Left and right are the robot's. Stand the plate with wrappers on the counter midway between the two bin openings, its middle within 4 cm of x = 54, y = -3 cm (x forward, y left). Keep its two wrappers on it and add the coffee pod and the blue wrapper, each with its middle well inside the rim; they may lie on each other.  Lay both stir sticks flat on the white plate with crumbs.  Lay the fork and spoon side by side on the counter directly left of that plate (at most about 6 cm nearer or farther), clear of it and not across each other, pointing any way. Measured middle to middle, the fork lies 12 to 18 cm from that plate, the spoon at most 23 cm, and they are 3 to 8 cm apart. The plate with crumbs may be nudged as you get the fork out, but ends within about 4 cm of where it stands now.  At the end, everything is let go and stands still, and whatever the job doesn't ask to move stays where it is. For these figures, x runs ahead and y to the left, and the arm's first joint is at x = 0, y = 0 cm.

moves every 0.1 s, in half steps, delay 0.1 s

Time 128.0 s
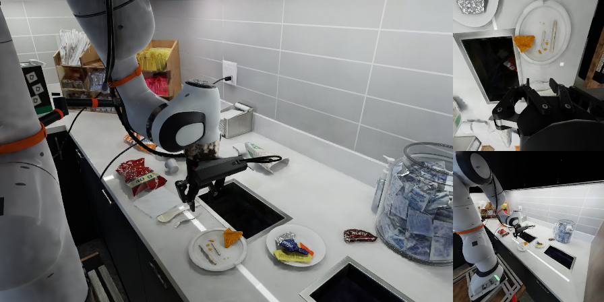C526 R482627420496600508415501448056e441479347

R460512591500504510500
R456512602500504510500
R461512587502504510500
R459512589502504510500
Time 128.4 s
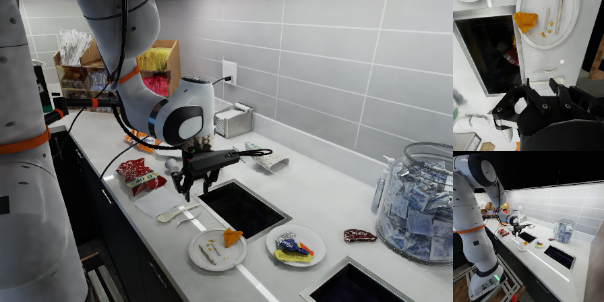C526 R477627431495599509414500449056e445480351

R458512591499504508500
R454512602499504508500
R459512585499502508500
R459514587503504508500
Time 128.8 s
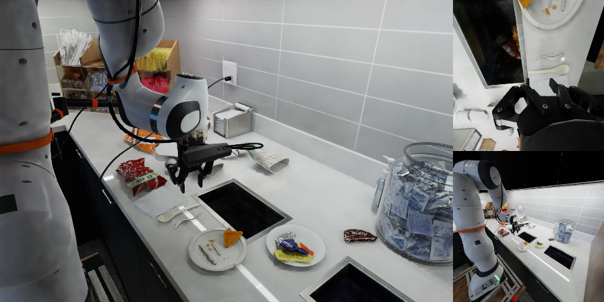C526 R472627442494599510414500450056e448482355

R459514589505504507500
R455514598507504507500
R465514584507504505500
R463516588514504501500
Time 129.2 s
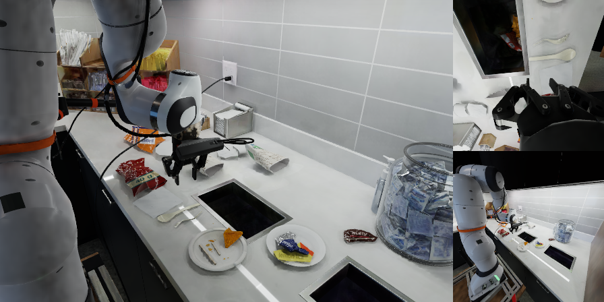C526 R467626452493599512413500450056e450484360

R462518592522504496500
R455518600528504495500
R460518581520502496500
R456518581522502496500
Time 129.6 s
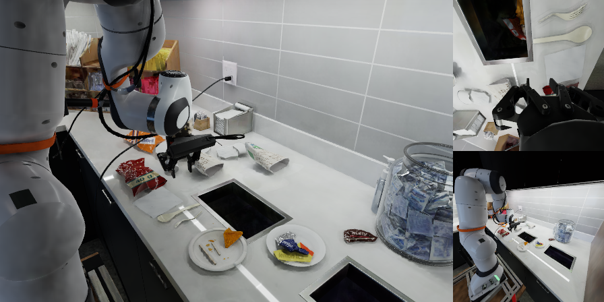C526 R462626463498597523413509451056e450487365

R459516589525504493500
R455516598531504492500
R451520597531504492500
R454522590527504493500
